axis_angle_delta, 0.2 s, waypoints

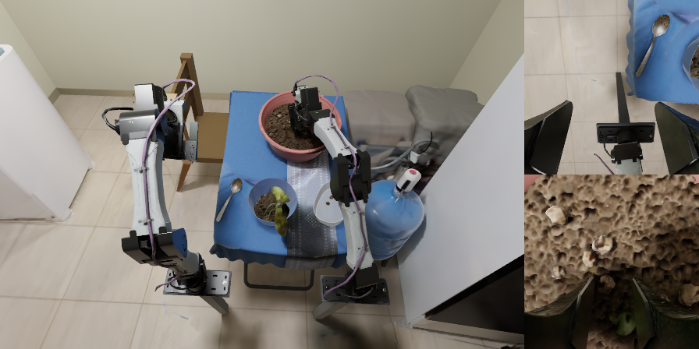R 606 -74 99, 70 22 -68, 30 -95 1, 39. L 279 291 317, 48 -2 -88, -3 -100 1, 87. Camera -176 32 988, 52 3 -86, 4 -100 0

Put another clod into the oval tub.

right position: 0.2 0.4 0.1; rotation: -0.11 0.35 -0.93 0.6; gripper: 3.9
left position: 0.0 0.0 0.0
